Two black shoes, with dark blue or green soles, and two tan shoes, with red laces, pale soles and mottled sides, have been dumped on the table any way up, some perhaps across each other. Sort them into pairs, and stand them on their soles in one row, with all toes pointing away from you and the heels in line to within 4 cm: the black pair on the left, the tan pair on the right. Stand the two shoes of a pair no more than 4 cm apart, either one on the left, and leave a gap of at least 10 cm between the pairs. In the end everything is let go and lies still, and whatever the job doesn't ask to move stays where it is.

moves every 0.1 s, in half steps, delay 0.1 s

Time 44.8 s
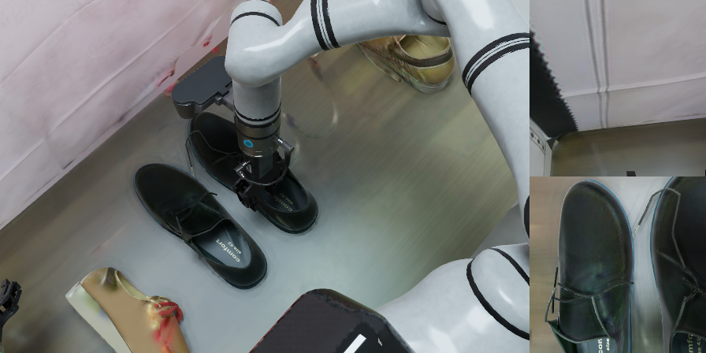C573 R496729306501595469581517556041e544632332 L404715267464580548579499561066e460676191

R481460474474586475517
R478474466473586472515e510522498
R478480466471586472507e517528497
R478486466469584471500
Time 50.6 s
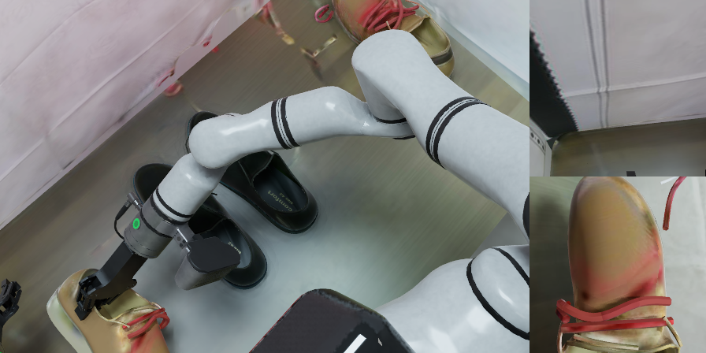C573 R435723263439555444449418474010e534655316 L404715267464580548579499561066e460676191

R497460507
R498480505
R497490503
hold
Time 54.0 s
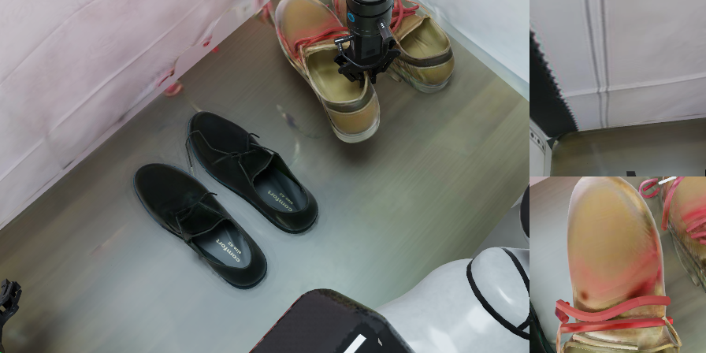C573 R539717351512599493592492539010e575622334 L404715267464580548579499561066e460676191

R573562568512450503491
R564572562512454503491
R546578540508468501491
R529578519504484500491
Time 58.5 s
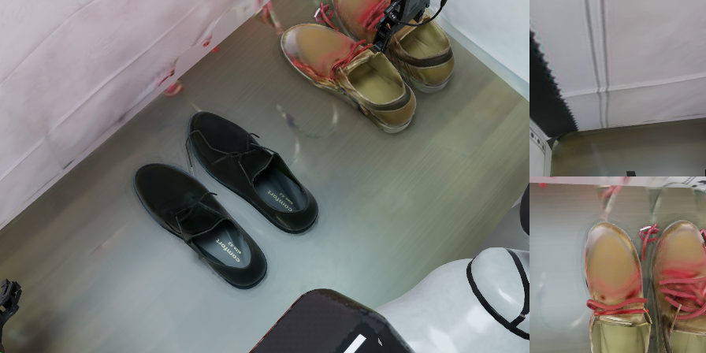C573 R549712366510599505572489569064e583617332 L404715267464580548579499561066e460676191

done
